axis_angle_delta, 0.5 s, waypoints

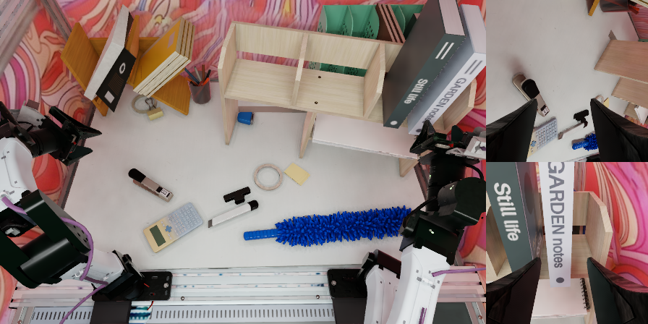R 262 -408 345, 92 -26 28, -27 -96 1, 53. L 333 416 211, 72 -26 -64, 40 -61 69, 61. Camera -112 14 849, 50 0 -86, -1 -100 -1

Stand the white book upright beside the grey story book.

right position: -1.3 0.6 -1.5; rotation: 0.44 0.80 0.41 3.7; gripper: 5.4
left rotation: 0.58 -0.62 -0.53 0.1; gripper: 6.0
